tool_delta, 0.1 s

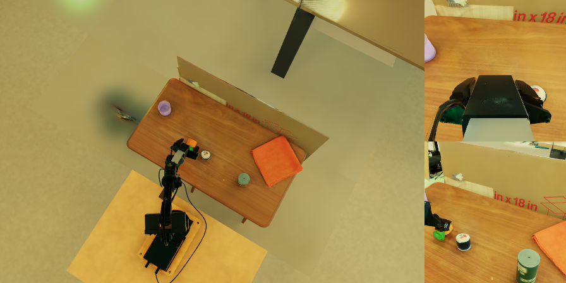R -85 1190 285, 30 70 65, 91 0 -42, 51. Camera 1254, 0 97 25, 100 0 0

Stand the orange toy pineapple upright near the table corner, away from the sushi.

R497500501499497499501
